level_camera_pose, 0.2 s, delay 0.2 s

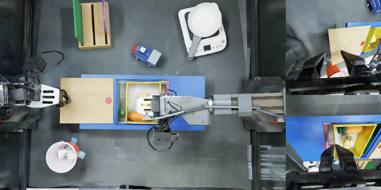R 64 747 19, 1 100 3, -100 1 2, 4. L -261 736 28, 33 94 0, 94 -33 -2, 50. Camera 848, 1 100 6, 100 -1 0
R516687255501600503400501502004 L435684257533594500594467498050

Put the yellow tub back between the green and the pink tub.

R516696255500600501400500502000
